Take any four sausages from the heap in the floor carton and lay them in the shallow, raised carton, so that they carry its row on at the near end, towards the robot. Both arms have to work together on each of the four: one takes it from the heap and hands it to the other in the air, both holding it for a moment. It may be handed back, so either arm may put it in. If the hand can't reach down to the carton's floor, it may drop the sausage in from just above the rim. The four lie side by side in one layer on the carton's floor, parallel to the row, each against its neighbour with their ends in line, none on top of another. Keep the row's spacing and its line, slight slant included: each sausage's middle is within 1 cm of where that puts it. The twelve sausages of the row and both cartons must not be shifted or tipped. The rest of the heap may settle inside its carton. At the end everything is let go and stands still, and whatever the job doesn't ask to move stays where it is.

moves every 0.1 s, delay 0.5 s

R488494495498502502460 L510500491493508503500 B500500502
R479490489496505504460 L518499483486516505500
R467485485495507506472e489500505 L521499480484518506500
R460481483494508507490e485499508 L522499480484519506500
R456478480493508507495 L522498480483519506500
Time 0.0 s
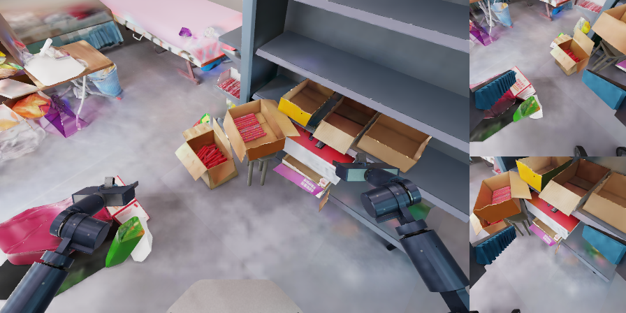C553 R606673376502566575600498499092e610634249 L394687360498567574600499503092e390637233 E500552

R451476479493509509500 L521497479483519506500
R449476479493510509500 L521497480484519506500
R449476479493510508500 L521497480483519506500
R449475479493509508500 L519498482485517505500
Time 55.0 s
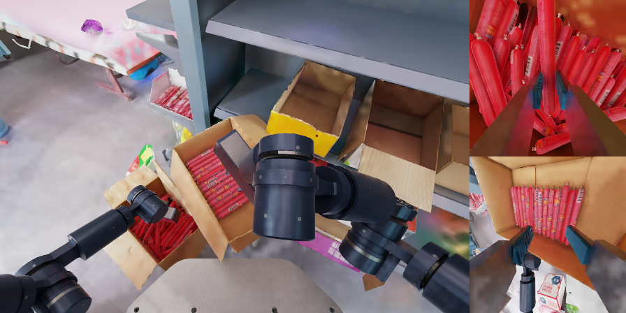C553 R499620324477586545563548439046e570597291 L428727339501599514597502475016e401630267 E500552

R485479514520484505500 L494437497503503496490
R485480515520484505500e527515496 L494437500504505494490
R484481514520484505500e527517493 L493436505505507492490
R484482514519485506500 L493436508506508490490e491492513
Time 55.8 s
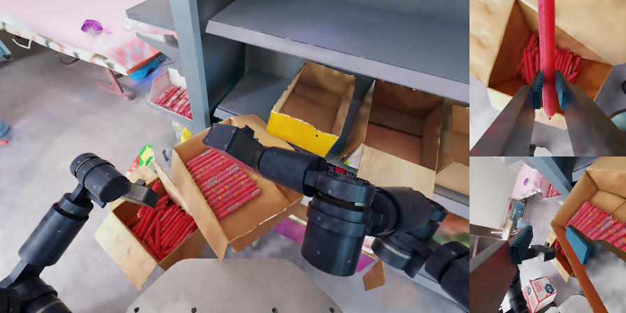C553 R487599334440548564567574508046e589603292 L424678335510598518595496469016e392631263 E500552

L531443507509511485490
L540448505509512486490
L548455504509512486490
L552460502509511486490
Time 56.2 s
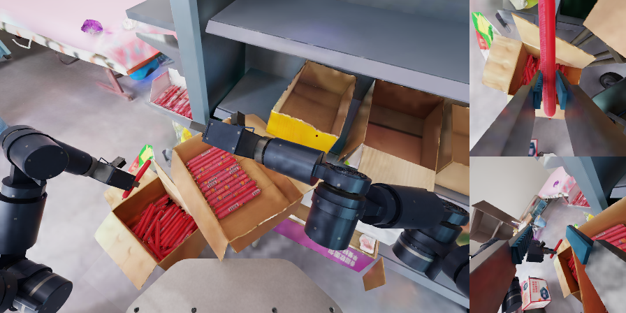C553 R481592340424527559557572540046e599606291 L424648340533590527586482453016e388626271 E500552

L550465501508509488490
L545468501507508489490
L539472501506508490490
L534476500505507492490
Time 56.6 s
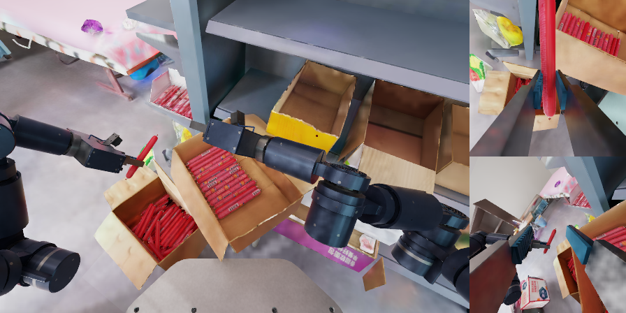C553 R481592339424527559557572540046e599607290 L436628342554579530574473438016e391622278 E500552

Re497505496 L527481500504505494490
Re497505496 L523484500504504494490
L512491500502503497490
L503498500e497499502
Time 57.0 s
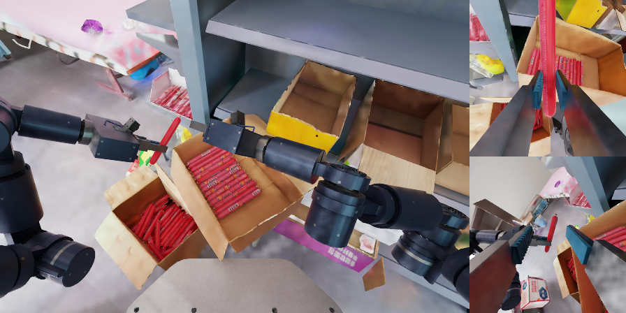C553 R481592339424527559557572540046e599607290 L456614343570564530560469426016e400620281 E500552

hold
hold
hold
hold
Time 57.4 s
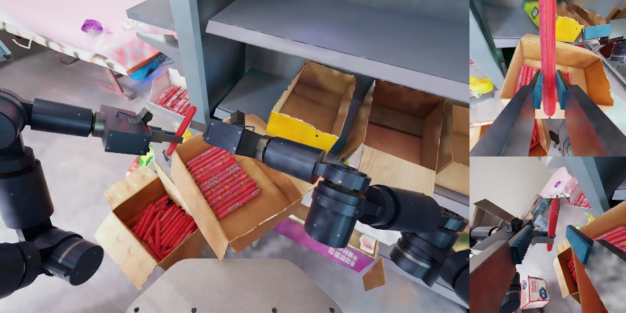C553 R481592339424527559556572540046e599608289 L467606343578556528551469420016e404619282 E500552

R493506509498501502500
R485512517496502504500
R482512518497502503500
R481510517498501502500
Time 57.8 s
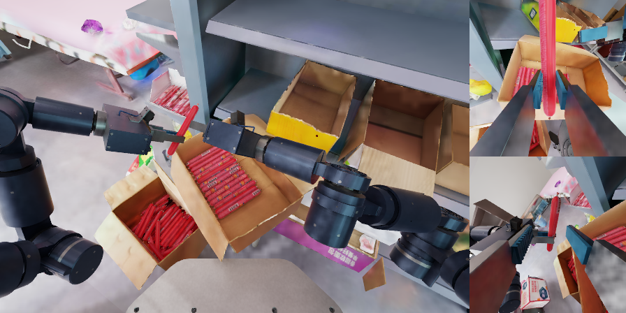C553 R481592339424527559557572540046e598608289 L468605343578556528550469420016e404619283 E500552

R484507513
R487505510
R493502505499500501463
R498500501499500500463
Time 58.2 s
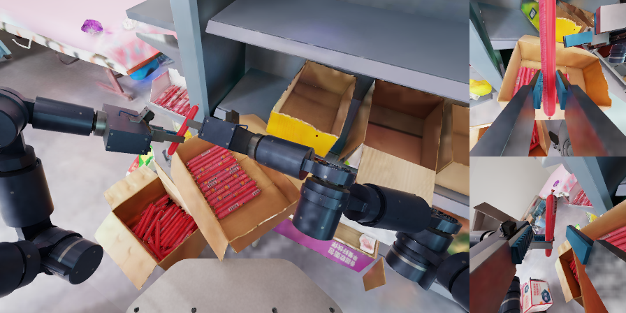C553 R477595344424527559555575536046e596609288 L468605343578556528550469420016e404619283 E500552

R499499500500500500480
R500500500500500500493e498503497
R500500500500500500493
R500500500500500500493
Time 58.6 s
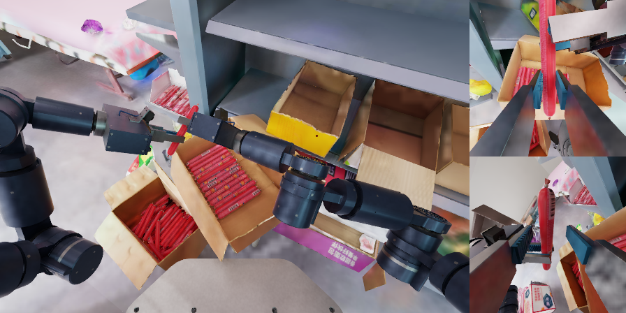C553 R471599350424527559554577534029e591609288 L468605343578556528550469420016e404619283 E500552

hold
hold
hold
hold
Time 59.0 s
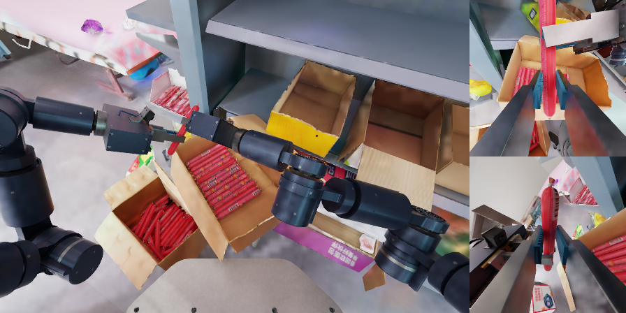C553 R471598349424527559554577534016e590608288 L468605343579555528550469420016e404619283 E500552

L500500500500500500522
L500500500500500500522
L500500500500500500510
hold
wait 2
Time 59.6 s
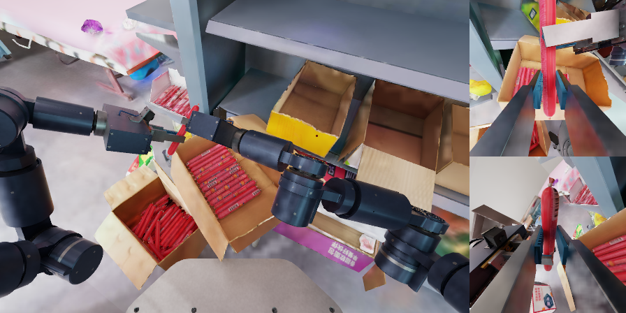C553 R471598349424527559554577534016e590609288 L468605343579555528550469420026e404619283 E500552

L487493496
L475487492
R510505491492506497490 L460495490499498505500
R521509482485511494490 L448505489497497510500
R525510477481512493490 L448525492495497514540
R528511476480513493490 L451541495495497516540
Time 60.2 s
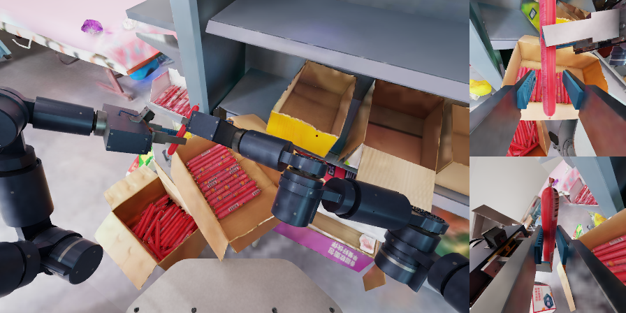C553 R471598350424527559554577534016e589609288 L466604342579556527550468419037e402618283 E500552

R528511475480514493490 L454549497494496518539
R527512475480513492490 L457552498494495518517e466505486
R526515476479513492490 L461556498494496517500e468507482
R525517477479514493490 L464559497494496517500
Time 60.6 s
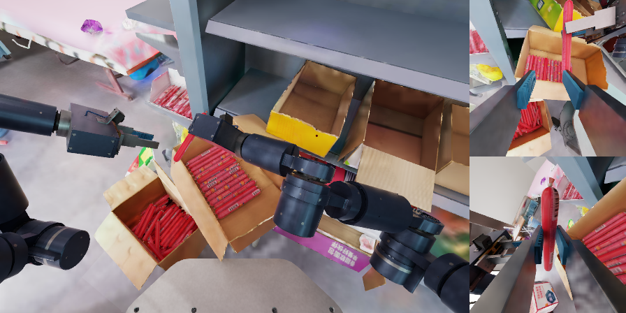C553 R477604345435544562563577511016e584609289 L446608339570566527556472422053e391618285 E500552

R524521478480513492490 L473561497495497515500
R524524479480513492490 L480564497495497514500
R523528481479514492490 L490565496496497512500
R521532482479513492490 L497565495497498510500
